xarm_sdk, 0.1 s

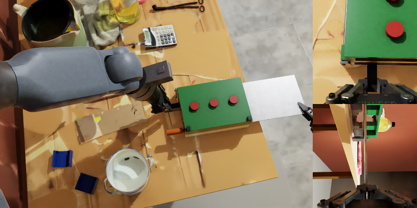R 470 -356 33, 77 63 0, 0 -1 100, 3. L 464 22 22, 6 -33 -94, -98 -19 1, 16. Camera 158 -8 868, 35 8 -93, 3 -100 -7
right.set_servo_cartesian([469.7, -356.2, 33.2, 89.9, -0.4, 129.3])
right.set_gripper_position(25)
left.set_servo_cartesian([464.4, 21.9, 22.1, 179.6, -19.5, -78.9])
left.set_gripper_position(132)

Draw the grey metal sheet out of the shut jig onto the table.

right.set_servo_cartesian([479.8, -394.3, 35.1, 89.8, 0.1, 128.7])
right.set_gripper_position(0)
left.set_servo_cartesian([464.4, 22.0, 22.1, 179.6, -19.5, -79.0])
left.set_gripper_position(0)
